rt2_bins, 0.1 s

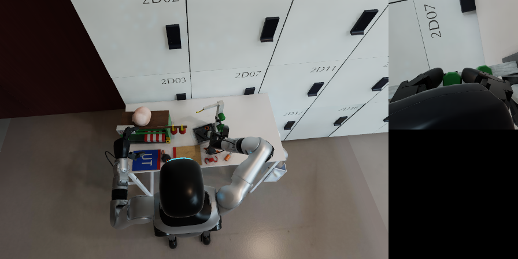R 364 -184 122, 97 -22 -6, -2 20 -98, 25, tips -15 69 127, -16 102 124, -50 44 58. L 318 192 155, 46 -75 -48, 82 15 55, 95, tips 19 29 122, 20 140 131, 46 41 54. Camera -126 -34 1085, 46 -1 -89, -7 -100 -2

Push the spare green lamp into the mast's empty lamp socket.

0 128 128 128 128 128 128 255 128 128 128 128 128 128 128 128 128 128 128 128 128 128 128 0 128 128 128 128 128 128 128 128 128
